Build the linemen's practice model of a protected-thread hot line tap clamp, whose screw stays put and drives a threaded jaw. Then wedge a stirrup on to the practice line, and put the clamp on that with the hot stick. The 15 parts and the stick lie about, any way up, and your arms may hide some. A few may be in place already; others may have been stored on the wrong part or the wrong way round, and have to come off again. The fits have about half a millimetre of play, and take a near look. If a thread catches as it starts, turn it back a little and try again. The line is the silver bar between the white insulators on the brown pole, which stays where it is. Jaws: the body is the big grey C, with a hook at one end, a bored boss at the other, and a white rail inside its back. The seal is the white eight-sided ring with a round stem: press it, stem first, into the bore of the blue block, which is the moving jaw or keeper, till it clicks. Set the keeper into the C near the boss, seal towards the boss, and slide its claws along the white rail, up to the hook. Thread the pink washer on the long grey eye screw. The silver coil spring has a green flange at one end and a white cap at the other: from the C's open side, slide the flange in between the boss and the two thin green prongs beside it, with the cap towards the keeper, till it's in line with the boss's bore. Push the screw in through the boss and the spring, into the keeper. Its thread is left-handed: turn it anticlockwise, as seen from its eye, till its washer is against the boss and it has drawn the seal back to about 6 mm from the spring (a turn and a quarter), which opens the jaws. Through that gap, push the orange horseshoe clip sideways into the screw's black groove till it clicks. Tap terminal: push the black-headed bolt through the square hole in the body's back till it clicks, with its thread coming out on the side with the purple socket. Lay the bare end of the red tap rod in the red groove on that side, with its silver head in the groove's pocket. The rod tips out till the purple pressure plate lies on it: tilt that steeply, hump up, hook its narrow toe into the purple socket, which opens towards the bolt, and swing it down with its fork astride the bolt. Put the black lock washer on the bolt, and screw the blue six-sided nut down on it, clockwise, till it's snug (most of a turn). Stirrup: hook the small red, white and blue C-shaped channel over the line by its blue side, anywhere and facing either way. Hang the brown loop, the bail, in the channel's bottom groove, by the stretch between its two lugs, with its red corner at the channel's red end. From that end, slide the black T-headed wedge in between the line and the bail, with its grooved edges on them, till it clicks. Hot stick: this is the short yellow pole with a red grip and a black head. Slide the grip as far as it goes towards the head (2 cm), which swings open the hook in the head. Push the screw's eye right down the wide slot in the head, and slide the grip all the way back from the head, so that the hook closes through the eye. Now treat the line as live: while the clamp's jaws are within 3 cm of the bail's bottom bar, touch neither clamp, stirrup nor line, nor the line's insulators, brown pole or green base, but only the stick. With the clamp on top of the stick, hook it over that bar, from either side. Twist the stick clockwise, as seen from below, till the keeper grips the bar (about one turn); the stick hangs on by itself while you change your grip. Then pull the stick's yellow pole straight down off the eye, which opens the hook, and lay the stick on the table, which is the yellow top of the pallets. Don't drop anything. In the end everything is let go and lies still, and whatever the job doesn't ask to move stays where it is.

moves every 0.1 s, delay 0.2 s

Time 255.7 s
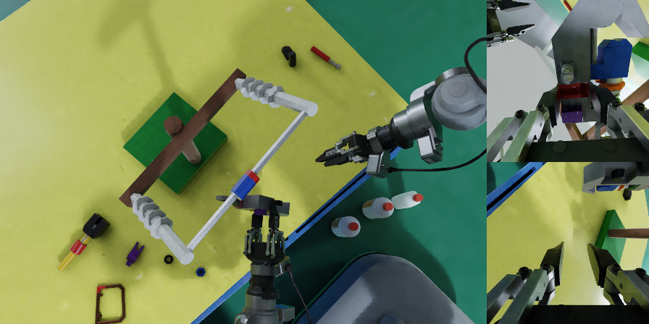C579 R539702290431570482428432513032e662594293 L507694268506500600430571505034e472641122

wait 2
L489496494493501502490
L478492488486502503490
L471484486485501504490
L475483486485502504490
L488490485485503504490
L496499484485502505490
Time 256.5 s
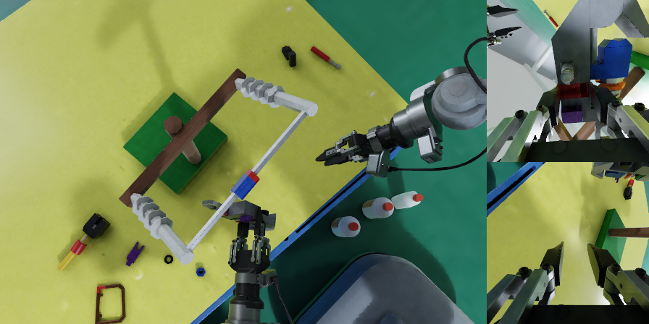C579 R539702290431570483428432513032e661594293 L498693263508521597427568491034e471631115

L513509487484503504490e501495495
L522514492484503504490e498502505
L528515496485503503490
L530515497485503503490
L528515498485503504490
